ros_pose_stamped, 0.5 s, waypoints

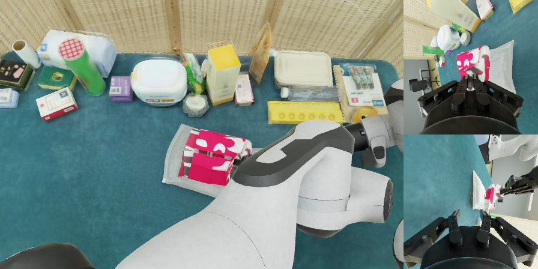R 547 -269 77, -20 87 -44, -9 43 90, 52. L 461 -79 162, 30 64 -71, -18 -69 -70, 11. Camera 272 10 866, 35 2 -94, 9 -100 1
right_pose: {position: {x: 0.5475, y: -0.2689, z: 0.0768}, orientation: {x: 0.093, y: -0.845, z: -0.524, w: 0.061}}
right_gripper: {position: 0.0524}
left_pose: {position: {x: 0.4613, y: -0.0794, z: 0.1624}, orientation: {x: -0.914, y: 0.139, z: -0.107, w: 0.365}}
left_gripper: {position: 0.0114}

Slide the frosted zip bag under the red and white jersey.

right_pose: {position: {x: 0.5455, y: -0.2063, z: 0.0566}, orientation: {x: 0.106, y: -0.834, z: -0.537, w: 0.072}}
right_gripper: {position: 0.0523}
left_pose: {position: {x: 0.4645, y: -0.0631, z: 0.1639}, orientation: {x: -0.950, y: 0.142, z: -0.099, w: 0.261}}
left_gripper: {position: 0.0003}
